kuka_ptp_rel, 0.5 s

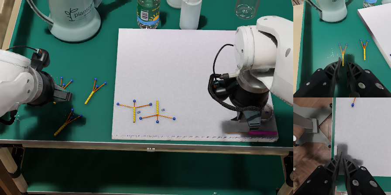R joints -4 -61 -16 -62 13 26 68, 529 -181 59, 5 -2 -100, 99 10 4, 11. L joints 5 -45 25 -72 -108 30 13, 586 252 43, 48 -13 -87, -25 -97 0, 15. Camera 26 14 870, 56 1 -83, 4 -100 1

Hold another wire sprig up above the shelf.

R: PTP_REL {A1 0.09, A2 3.85, A3 -0.07, A4 -0.16, A5 0.71, A6 -1.65, A7 1.07}
R: GRIP(10.2)
L: PTP_REL {A1 1.82, A2 -2.47, A3 0.11, A4 3.95, A5 0.52, A6 -0.90, A7 -1.72}
L: GRIP(16.5)
